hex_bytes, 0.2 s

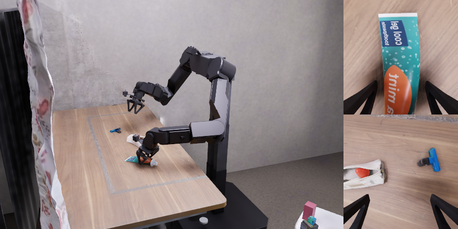R -250 648 1838, -33 87 -35, -53 14 84, 94. L -142 778 1432, -30 94 17, 51 0 86, 73. Base. Camera 799, 0 34 94, 100 0 0

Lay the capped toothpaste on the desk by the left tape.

8008008008008008000DB8077F58037FE80080A5C9800800800
